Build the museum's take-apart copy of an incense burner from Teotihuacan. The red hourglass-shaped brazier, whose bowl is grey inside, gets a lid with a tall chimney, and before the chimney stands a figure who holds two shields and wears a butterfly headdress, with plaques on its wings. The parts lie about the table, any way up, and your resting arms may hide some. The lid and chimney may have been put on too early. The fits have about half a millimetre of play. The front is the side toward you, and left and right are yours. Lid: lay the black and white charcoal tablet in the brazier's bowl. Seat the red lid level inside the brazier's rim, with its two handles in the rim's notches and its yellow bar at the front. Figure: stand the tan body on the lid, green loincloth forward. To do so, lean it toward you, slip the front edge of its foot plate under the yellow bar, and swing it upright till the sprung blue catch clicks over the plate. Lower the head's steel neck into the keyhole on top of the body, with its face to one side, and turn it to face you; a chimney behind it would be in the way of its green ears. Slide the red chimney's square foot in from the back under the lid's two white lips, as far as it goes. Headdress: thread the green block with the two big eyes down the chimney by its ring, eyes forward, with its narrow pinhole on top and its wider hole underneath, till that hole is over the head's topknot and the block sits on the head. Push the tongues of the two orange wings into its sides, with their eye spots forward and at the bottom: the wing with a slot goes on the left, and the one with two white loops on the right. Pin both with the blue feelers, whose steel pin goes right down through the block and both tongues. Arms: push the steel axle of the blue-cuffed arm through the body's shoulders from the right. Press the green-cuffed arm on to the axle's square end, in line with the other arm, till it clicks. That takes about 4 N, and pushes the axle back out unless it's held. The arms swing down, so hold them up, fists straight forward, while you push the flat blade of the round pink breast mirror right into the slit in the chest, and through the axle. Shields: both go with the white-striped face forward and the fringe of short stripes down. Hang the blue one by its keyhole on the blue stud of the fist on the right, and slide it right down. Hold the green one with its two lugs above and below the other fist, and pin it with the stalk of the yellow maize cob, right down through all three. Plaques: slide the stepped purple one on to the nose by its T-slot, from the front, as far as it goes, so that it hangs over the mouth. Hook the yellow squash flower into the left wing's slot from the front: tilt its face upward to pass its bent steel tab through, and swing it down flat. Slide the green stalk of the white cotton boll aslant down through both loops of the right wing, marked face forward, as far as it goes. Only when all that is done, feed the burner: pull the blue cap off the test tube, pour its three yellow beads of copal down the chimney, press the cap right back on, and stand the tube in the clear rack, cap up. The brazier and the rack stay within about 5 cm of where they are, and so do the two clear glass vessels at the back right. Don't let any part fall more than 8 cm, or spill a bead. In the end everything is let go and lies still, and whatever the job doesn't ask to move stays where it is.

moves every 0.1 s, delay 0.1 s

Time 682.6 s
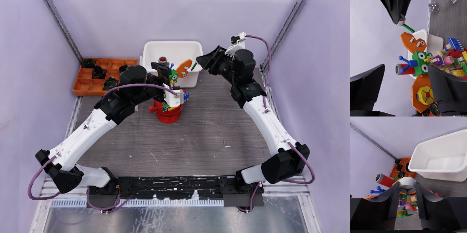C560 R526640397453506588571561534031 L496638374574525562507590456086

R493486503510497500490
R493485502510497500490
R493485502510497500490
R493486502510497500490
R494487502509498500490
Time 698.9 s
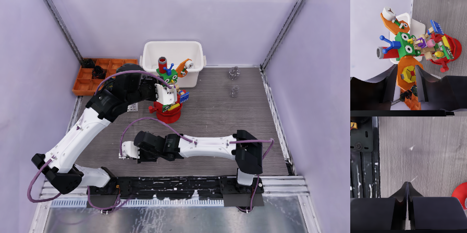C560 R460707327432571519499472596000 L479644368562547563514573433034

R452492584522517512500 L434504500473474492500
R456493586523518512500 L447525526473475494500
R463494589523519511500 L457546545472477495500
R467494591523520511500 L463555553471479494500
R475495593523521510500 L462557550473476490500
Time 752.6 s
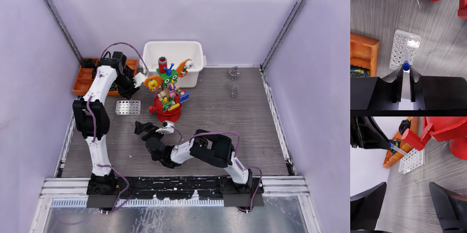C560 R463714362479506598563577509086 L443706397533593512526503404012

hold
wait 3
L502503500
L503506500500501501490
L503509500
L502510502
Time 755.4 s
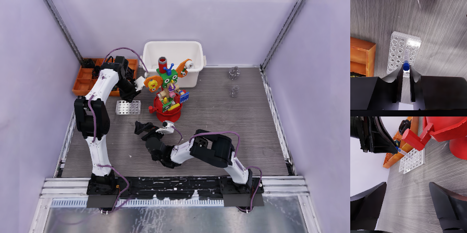C560 R463714362479506598563577509086 L443713397533594511526503403012

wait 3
L500503500
L500507500
L500510500
L500510500
L500509502
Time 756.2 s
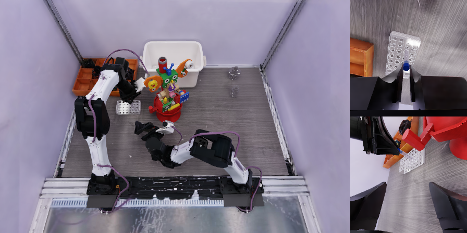C560 R463714362479506598563577509086 L443716396533594510526502403012

L501507502
L501507502
L500507502
L500505501
L500503501
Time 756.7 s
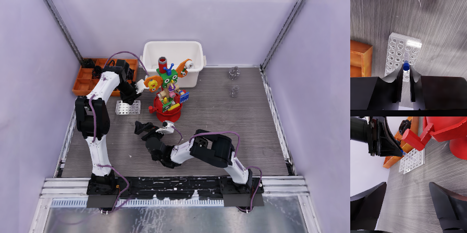C560 R463714362479506598563577509086 L443718396533594511526502403012

L500503501
L500503501
L500503501
L500503501
L500503501
L500502501
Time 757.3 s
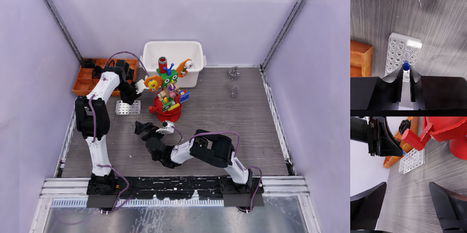C560 R463714362479506598563577509086 L443718396533594511526503403012

L500502501
L500502501
L500502500
L500502500
L500502500
R502496493 L500501500
R504493486 L500500499
R506487477 L500500499500500500529
R506478469 L500500499500500500529
R508474466 L500499499500500500526
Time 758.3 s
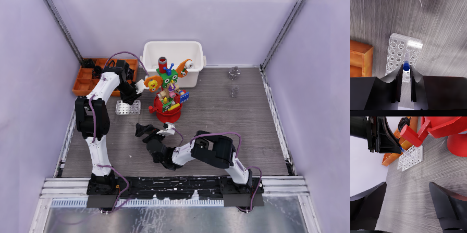C560 R464713357476507597564577510086 L443719396533594512526503403037

R511476466 L500496500
R512483472499503501500 L497489499
R512489477499504500500 L494484498
R510495487499504499500 L491475497
R508499494499504499500 L488466497
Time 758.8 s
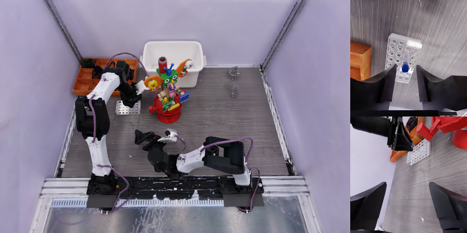C560 R465705346475505597562578512086 L443719396533594510526502403039

R507501498499503499500 L486458495
R506501499499503500500 L481455490
R505500499 L476457478
R504499499 L474459467
R503499499 L476462465
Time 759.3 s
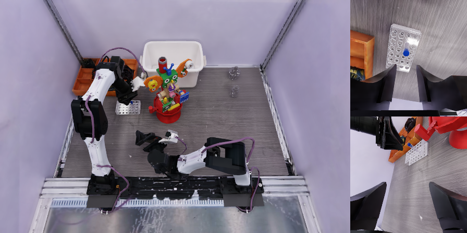C560 R467705345477506597563577510086 L437709394532594512526503404039

R502499498 L480471465
L489482476
L495491485
L499494490
L499494491
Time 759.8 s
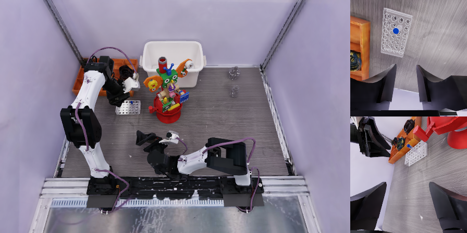C560 R467705345478506597562578509086 L432703387531594513526505404039

L499494491
L499494492
L500494493
L501494495
L501495497
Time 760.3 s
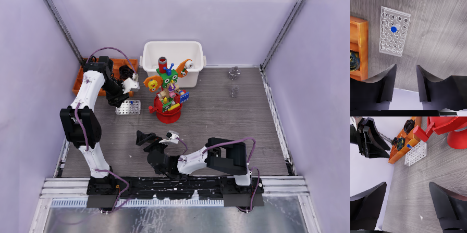C560 R467705345478506597562578509086 L431702386532594512525503403039

L501497499
hold
hold
hold
hold
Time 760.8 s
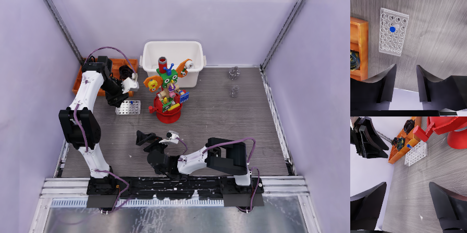C560 R467705345478506597562578509086 L432701385533594512525504403039

hold
hold
hold
hold
hold
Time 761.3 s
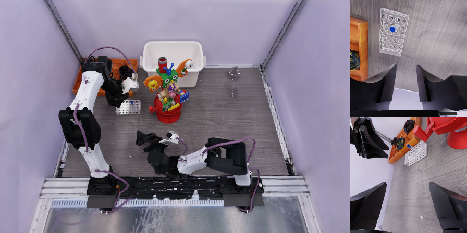C560 R467705345478506597562578509086 L432701385533594512525504403039

hold
hold
hold
hold
hold
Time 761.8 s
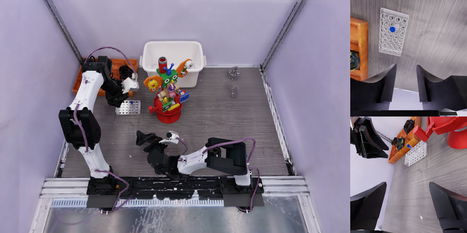C560 R467705345478506597562578509086 L432701385533594512525504403039

done
